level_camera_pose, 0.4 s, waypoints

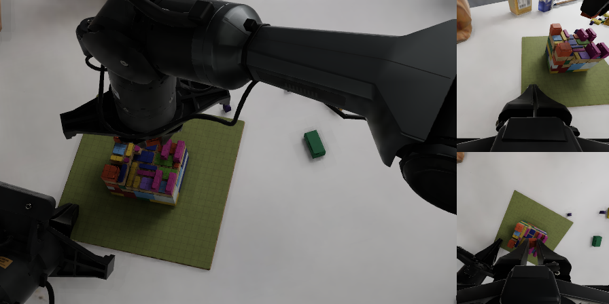R -99 595 282, -9 99 6, 96 7 26, 14. L -201 674 217, 21 68 70, 96 0 -29, 0. Camera 688, -2 92 40, 100 2 0
R475649320491599506596507526014 L450669304521568570596500471000

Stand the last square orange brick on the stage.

R469648320493599510599507492000 L450670303521570568596500471000
